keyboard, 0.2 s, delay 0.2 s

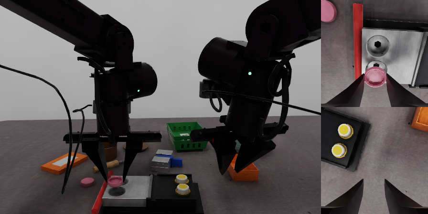R 121 214 445, -11 95 30, 95 2 30, 28. L -84 246 477, 0 100 0, 100 0 3, 29. Camera 307, 0 23 97, 100 0 0

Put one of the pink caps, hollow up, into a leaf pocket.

L> x2
